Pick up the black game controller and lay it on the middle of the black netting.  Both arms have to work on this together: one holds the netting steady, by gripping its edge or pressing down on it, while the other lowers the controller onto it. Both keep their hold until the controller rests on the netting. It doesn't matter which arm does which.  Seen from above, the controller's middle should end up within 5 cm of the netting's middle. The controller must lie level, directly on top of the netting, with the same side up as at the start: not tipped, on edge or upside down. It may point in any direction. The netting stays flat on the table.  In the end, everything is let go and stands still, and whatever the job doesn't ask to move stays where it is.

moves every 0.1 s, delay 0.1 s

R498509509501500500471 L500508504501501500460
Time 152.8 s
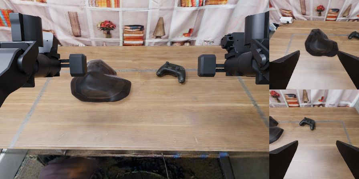C546 R566591360498566575600501502079 L442589361500562578600499501078

R496518517502501500472 L499515507503503500460
R494534531502502499486 L499526513505506499460
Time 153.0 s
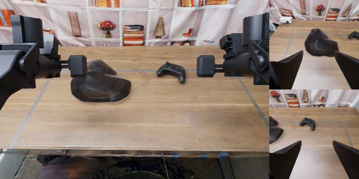C546 R565594363497565576600501503050 L441592362501561579600498500049

R493542540503503499508 L499534516506507499460
R491546544504503500500 L499538518506507500472
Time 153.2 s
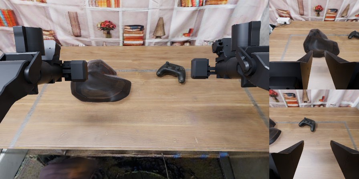C546 R563605373500563578600500500058 L441600366507557582600497494007

R491546543504502500500 L499539518506507500484
R491546544504502499500 L499538518507507500500
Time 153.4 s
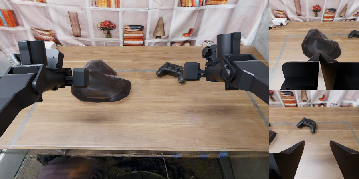C546 R561615381501561579600500499058 L441608370511553584599497489000

R490546544504502499500 L499538518507508499500
R492546544505503499500 L499537518507507499500
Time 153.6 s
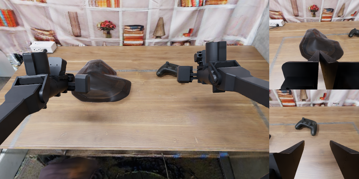C546 R560622388502559580600499498058 L441614373514550585599497485000

R493545544505503500500 L499538518507507499500
R497539539504502500500 L500533515506506500500
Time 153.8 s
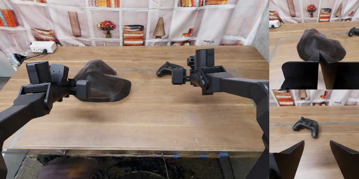C546 R558632397504557582600499496058 L441621376519546587598497480000

R499532534503502500500 L499528513506506500500
R500523524 L500519510504504500500
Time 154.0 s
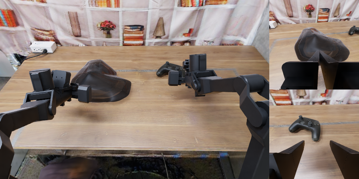C546 R558639403505555583600499495058 L440627379522542588597498476000

R501516517502501499500 L500513507503503500500
R500507509 L500506503
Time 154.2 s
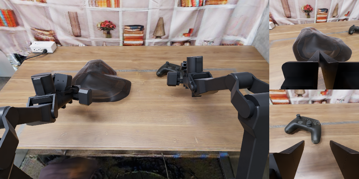C546 R558643407506555584600499494058 L440630380524540588597498474000

R500502503 L500503501
hold
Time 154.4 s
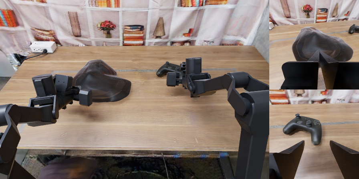C546 R558643408506554584600499494058 L440631380525540588597499474000

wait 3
R501507508 L501510506
R502514515 L503522513
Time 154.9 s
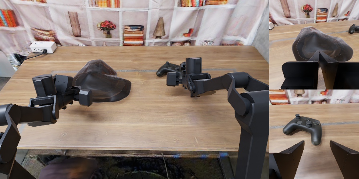C546 R558645410506554584600499493058 L441634382525540588596499473000

R502519520 L504537517
R502521522 L504547519
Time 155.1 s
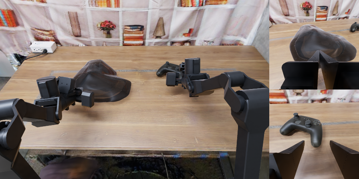C546 R559648412507554584600499493058 L441639384525540588596499473000

R501518518 L503540512
R500514514 L502530506
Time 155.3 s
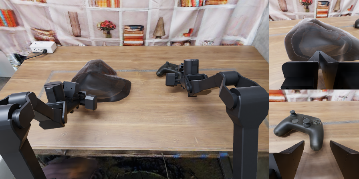C546 R559652416506554584600499493058 L442648387525540588596499473000

R501509510 L500518502
R501507507 L500514500
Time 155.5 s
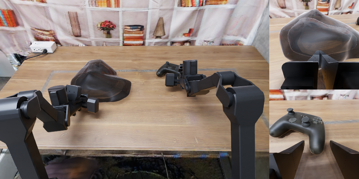C546 R559654419506554584600499493058 L442653388524540588596499474000

R500504503500499500460 L500506500
R499501501500499500460 L500503500
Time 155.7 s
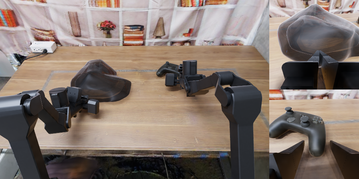C546 R559655419506554584600499494039 L442653388524539589596499474000

R500500500500500500460
R499500500500500500466 L500502499
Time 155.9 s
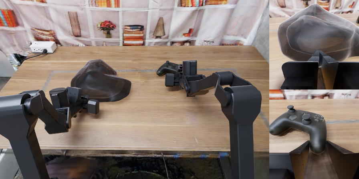C546 R559655419505554584600499494034 L442653388524539589596499474000

R500501500500500500467 L500502499
R500500500500500500467 L500502499
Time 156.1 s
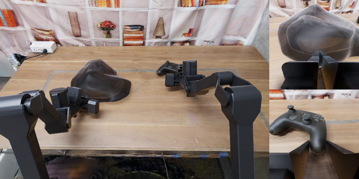C546 R559655419505554584600499494034 L442653388524539589596499474000

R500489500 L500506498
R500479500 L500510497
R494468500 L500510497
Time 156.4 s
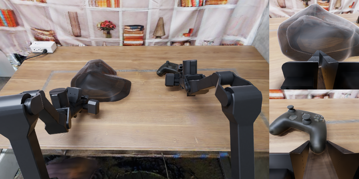C546 R559652419506555583600499494033 L442654388525538589596500474000

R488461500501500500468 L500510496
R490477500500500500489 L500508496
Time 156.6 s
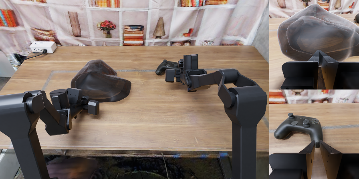C546 R556643419505554584600499494000 L442655388525538589596500473000

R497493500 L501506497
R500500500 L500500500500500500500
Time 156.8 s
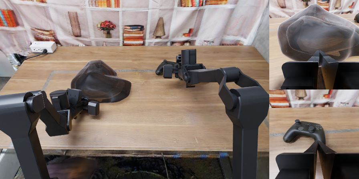C546 R556642419506554584600499494000 L442655388525538589596500473000

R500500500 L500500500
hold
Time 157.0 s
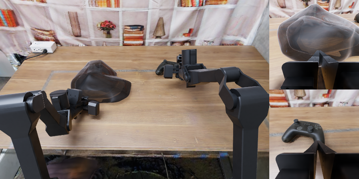C546 R556642419506554584600499494000 L442655388525538589596500473000

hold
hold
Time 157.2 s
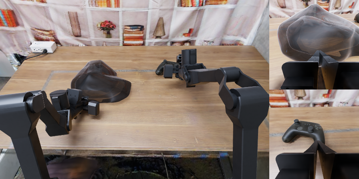C546 R556642419506554584600499494004 L442655388525538589596500473000

hold
R501503501501498500540 L501502499498500500500
R503507501500496500540 L501503498
R506511502500495500540 L501505498
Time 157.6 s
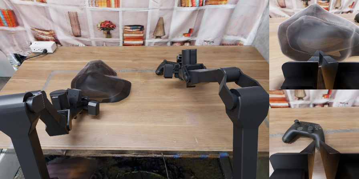C546 R556642420504554584600499496030 L442655388524539589596500474000

R507515502500494500527 L500507497
R506516503500493499509 L500506497
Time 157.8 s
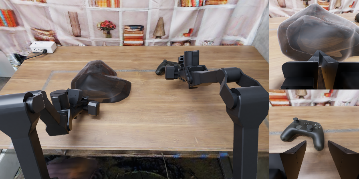C546 R558645420501554584600499500053 L442655388524538589596500474000

R506515504500492499505 L500505497
R503514507500494500500 L500503498
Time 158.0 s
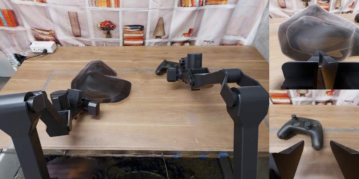C546 R559648421497554584600499505059 L442655387524537590596500474000

R500513510500496500500 L500503498
R500513511 L500504498
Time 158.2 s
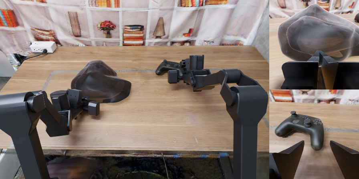C546 R560651423494554584600499508059 L442655387524537590596500474000

R500512511 L500504498
R499509508 L500504498
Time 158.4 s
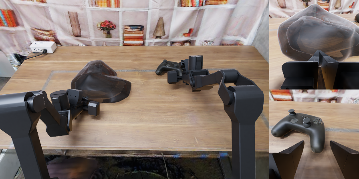C546 R559653425494554584600499508059 L442655387524537590596500474000

R499506506 L500504498
R499503503500500500460 L500504498
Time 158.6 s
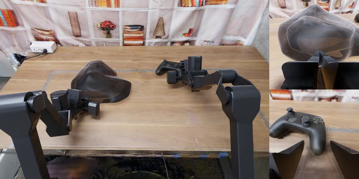C546 R559655426494554584600499508059 L442655387524537590596500474000

R500501501500500500460 L500504498
R500501500500500500460 L500504498
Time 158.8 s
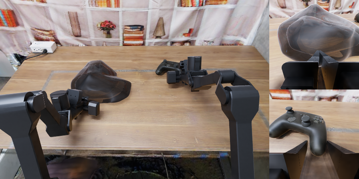C546 R559655426493554584600499508034 L442655387524537590596500474000

R500501500500500500466 L500504498
R500501500500500500466 L500504498
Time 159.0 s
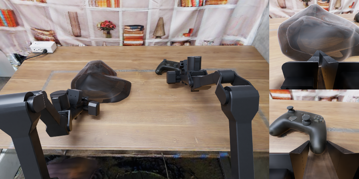C546 R559655426493554584600499508034 L442655387524537590596500474000

R500500500500500500466 L500504498
L500504498
L500504498
L500504498
L500504498
L500504498
L500504498
L500504498
L500504498
L500504498
L500504498
L500504498
L500504498
L500504498
R500495500 L500505498
R500490500 L500506497
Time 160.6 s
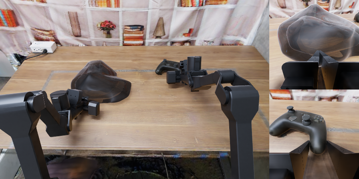C546 R559655426493554584600499508034 L442655387524537590596501474000

R499484500 L500505497
R498480500 L500505497
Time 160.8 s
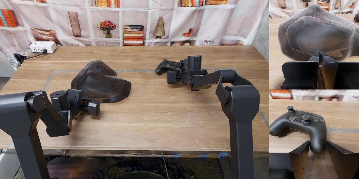C546 R559653426494555583600499508034 L442655387524537590596501474000

R499485501 L500505498
R499493501 L500505498
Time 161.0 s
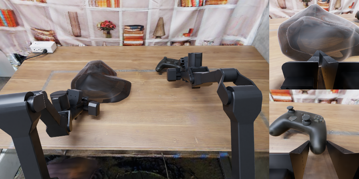C546 R559649426494554584600499508034 L442655387524537590596501474000

L500504498
L500504497
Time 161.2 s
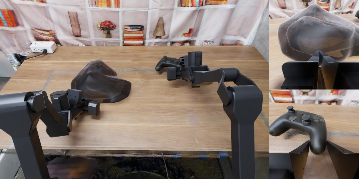C546 R558649426493554584600499509034 L442655387524537590596501474000

L500504498
L500505498
L500505498
L500504498
L500504498
L500505498
L500505498
L500504498
L500504498
L500505498
R489494498500498500490 L500505498
R479487496500496500490 L500504498
R461479493499492500490 L500504498
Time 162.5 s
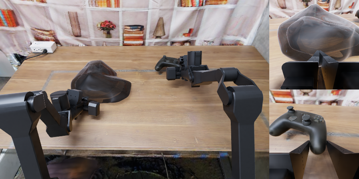C546 R555647426492554584599499510034 L442655387524537590596501474000

R449475491499490500490 L500504498
R441476489499490500490 L500505498
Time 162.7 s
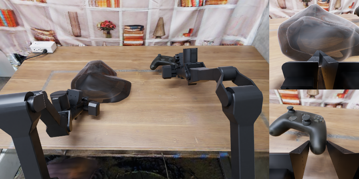C546 R545642424486555582599499517034 L442655387524537590596501474000

R440480489500490500490 L500504498
R439486489500490500490 L500504498
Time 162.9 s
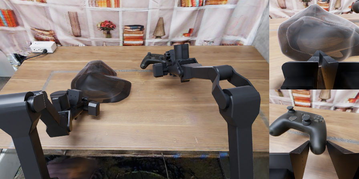C546 R529637421479555581596498527034 L442655387524537590596501474000

R439488489499490500490 L500504498
R439489488500490500490 L500505498
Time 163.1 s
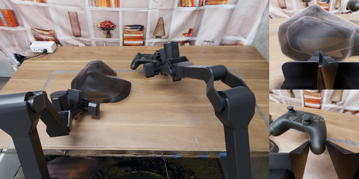C546 R517634419473555579594498533034 L442655387524537590596501474000

R439489488500490500490 L500504498
R439491489500490500490 L500504498
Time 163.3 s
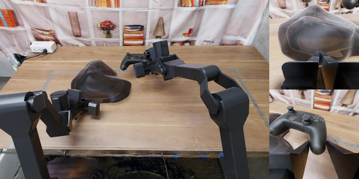C546 R505632416467555577591498540034 L442655387524537590596501474000

R438490489500489501490 L500504498
R438491488500489501490 L500505498
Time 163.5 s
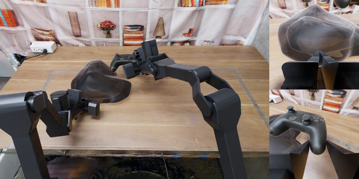C546 R495631414463555575589498545034 L442655387524537590596501474000

R438491488500490500490 L500504498
R440503489501490500490 L500504498
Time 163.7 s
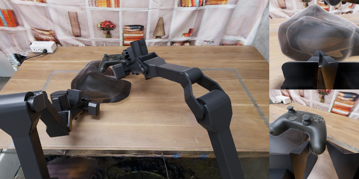C546 R480629411456555571584499553034 L442655387524537590596501474000

R443514489501490501490 L500504498
R464531493500493501490 L500505498
